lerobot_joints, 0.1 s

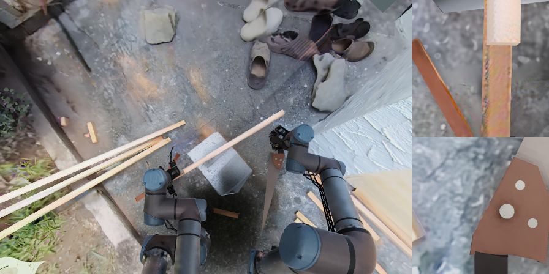R joints 88 -66 110 -132 -90 -22, 553 -104 25, -2 0 -100, -35 94 1, 47. L joints 102 -112 141 -119 -91 -122, 256 408 115, 0 0 -100, -72 -70 0, 22. Camera 276 230 1242, 19 5 -98, 23 -97 0
{"right_j1.pos": 88.1, "right_j2.pos": -66.2, "right_j3.pos": 109.6, "right_j4.pos": -131.7, "right_j5.pos": -90.2, "right_j6.pos": -21.8, "right_grip.pos": 54, "left_j1.pos": 101.7, "left_j2.pos": -111.6, "left_j3.pos": 140.5, "left_j4.pos": -119.3, "left_j5.pos": -90.6, "left_j6.pos": -121.7, "left_grip.pos": 25}

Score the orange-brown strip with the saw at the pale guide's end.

{"right_j1.pos": 88.0, "right_j2.pos": -64.9, "right_j3.pos": 110.2, "right_j4.pos": -133.5, "right_j5.pos": -90.2, "right_j6.pos": -21.9, "right_grip.pos": 54, "left_j1.pos": 101.7, "left_j2.pos": -111.6, "left_j3.pos": 140.5, "left_j4.pos": -119.3, "left_j5.pos": -90.6, "left_j6.pos": -121.7, "left_grip.pos": 0}
